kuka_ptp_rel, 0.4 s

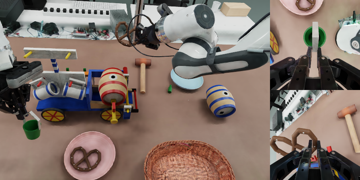R joints 76 29 -35 -104 -9 175 90, 569 59 298, 63 39 -68, -22 -75 -63, 11. L joints -27 -35 21 -159 1 108 93, 243 469 221, -33 -13 -93, -92 27 29, 10. Camera -107 182 745, 65 -14 -75, -9 -99 10

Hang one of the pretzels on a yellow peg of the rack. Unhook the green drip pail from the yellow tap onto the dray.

R: PTP_REL {A1 13.94, A2 3.20, A3 -12.35, A4 -1.39, A5 0.72, A6 2.20, A7 9.74}
R: GRIP(0.0)
L: PTP_REL {A1 2.83, A2 1.99, A3 4.48, A4 1.62, A5 4.06, A6 -0.32, A7 5.22}
L: GRIP(0.0)
